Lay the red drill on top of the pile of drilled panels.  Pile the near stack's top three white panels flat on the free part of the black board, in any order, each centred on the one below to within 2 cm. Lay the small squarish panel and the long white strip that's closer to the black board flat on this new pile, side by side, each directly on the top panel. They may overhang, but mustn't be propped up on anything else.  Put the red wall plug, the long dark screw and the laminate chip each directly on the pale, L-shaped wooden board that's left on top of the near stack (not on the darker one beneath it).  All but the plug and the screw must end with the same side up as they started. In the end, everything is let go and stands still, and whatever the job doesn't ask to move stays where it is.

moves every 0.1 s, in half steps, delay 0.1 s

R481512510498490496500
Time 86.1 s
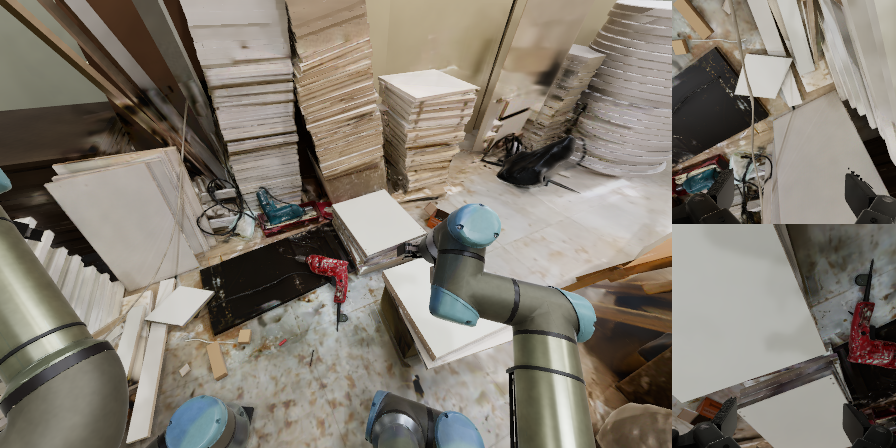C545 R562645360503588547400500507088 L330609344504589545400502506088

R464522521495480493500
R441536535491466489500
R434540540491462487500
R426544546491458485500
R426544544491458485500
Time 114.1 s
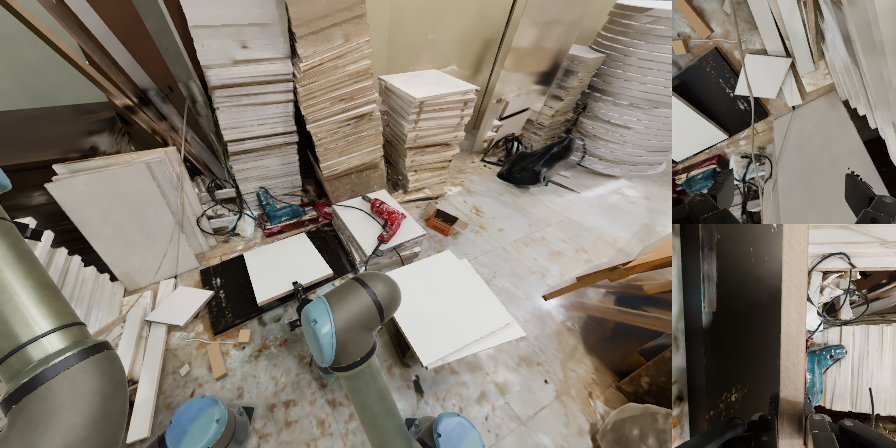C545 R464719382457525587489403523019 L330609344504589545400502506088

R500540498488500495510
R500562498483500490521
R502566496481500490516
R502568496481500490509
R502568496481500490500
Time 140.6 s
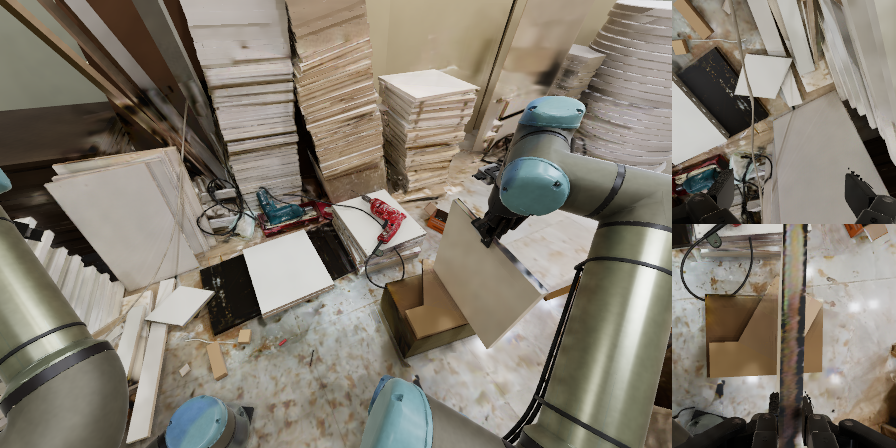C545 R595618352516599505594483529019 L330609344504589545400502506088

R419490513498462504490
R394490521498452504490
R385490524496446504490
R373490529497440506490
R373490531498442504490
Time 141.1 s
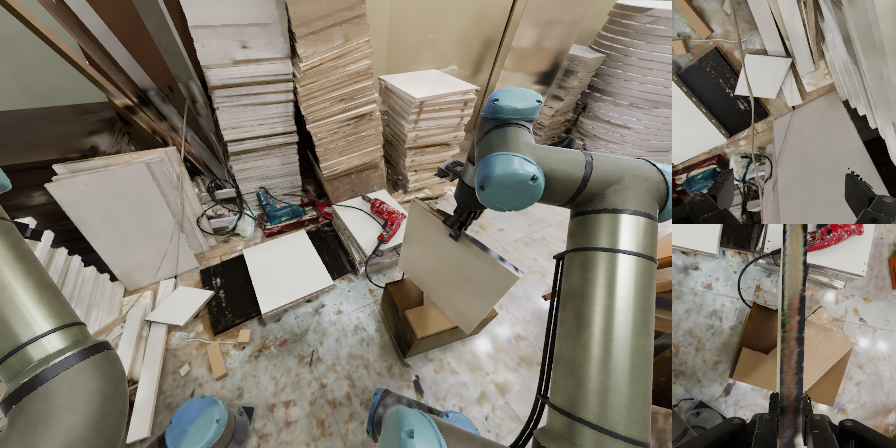C545 R574616356511599508579486560019 L330609344504589545400502506088

R366492534498442504490
R362494538496442504490
R356498541496440504490
R355500545498442502490
R355502547500444500490
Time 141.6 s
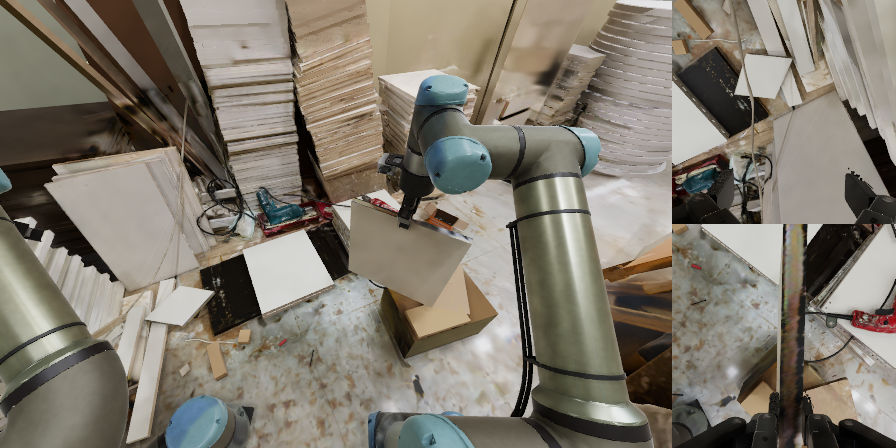C545 R542614364504599510543490590019 L330609344504589545400502506088

R355504549500446500490
R355506547500448500490
R355506549500448502490
R357514550500450502490
R357522550502452500490
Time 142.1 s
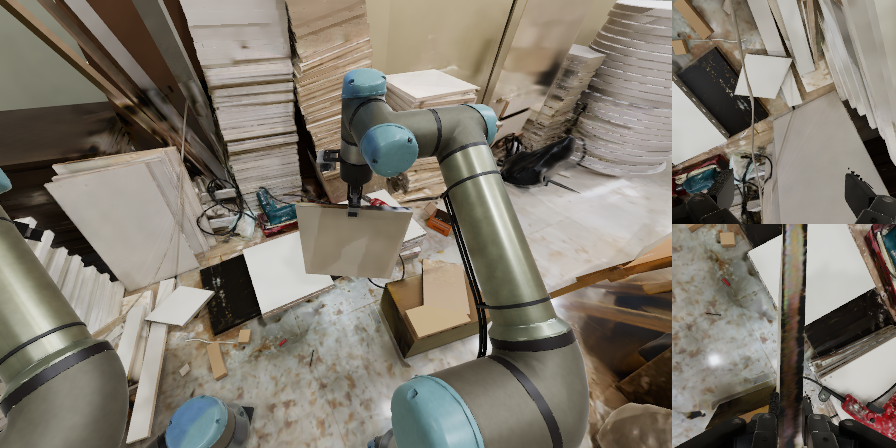C545 R510615375499599511502490599019 L330609344504589545400502506088

R359536548504456500490
R361542548504460500490
R367556546504464502490
R370564545506468503490
R377574547508472503490
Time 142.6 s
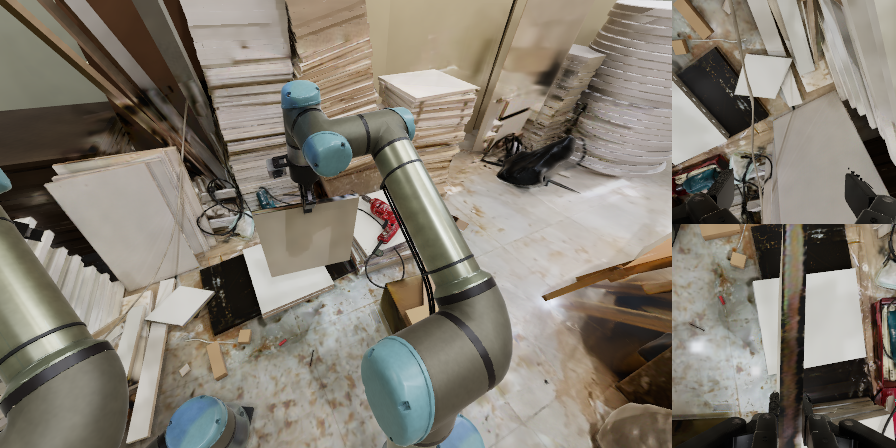C545 R478625386495599513469486594019 L330609344504589545400502506088

R383576550508476503490
R408576560512484505490
R428574566515490507490
R452570568515496507490
R460568565515498507490
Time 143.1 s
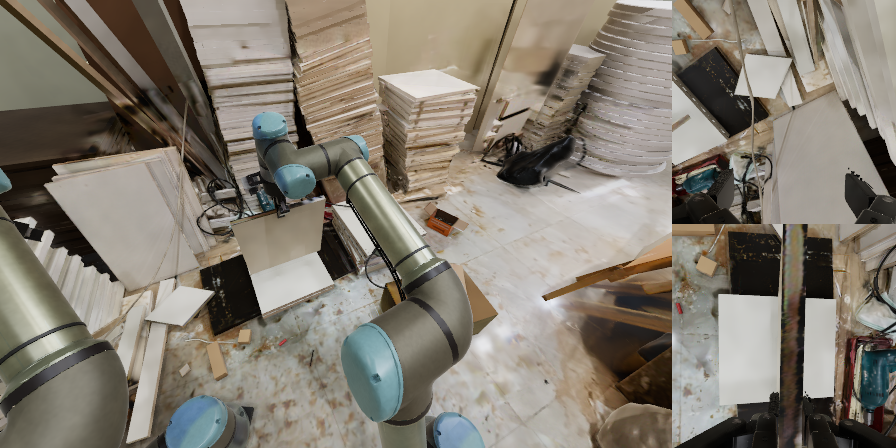C545 R456642400489597521457476587019 L330609344504589545400502506088

R493560511519500510490
R520556460525500514490
R544544410529500515490
R547538400531500515490
R550540394531500515490
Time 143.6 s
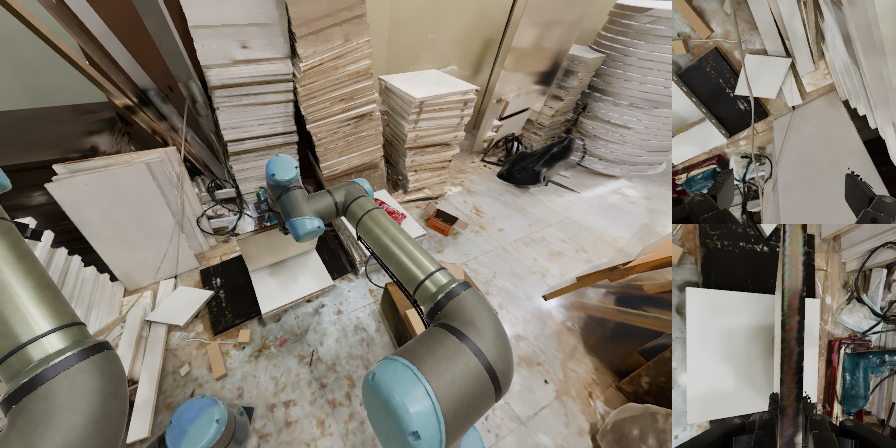C545 R458656396480590538460457581020 L330609344504589545400502506088

R551544396531500517490
R547554402533500517490
R547562404533500517490
R539574417535500517490
R535584427535498517490
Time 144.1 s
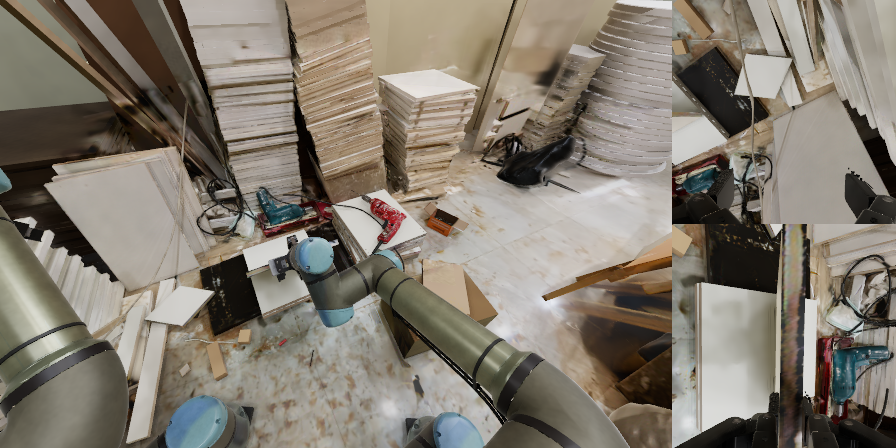C545 R470668373470575559467433567020 L330609344504589545400502506088

R520592458535500517490
R508596481535500517490
R495602506534500519490
R491606511535498517490
R488610521535498517490
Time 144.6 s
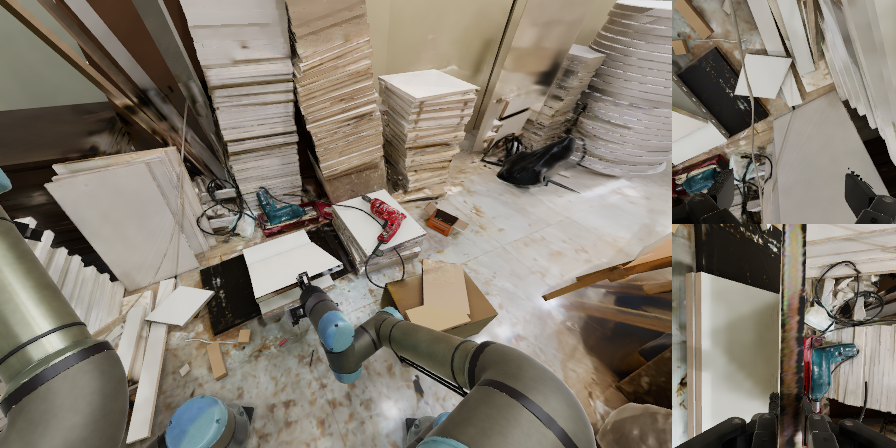C545 R473689367460549578478413544019 L330609344504589545400502506088

R486614525535500517490
R486600525529500515490
R488584523523500512490
R493546513512500505490
R495522506
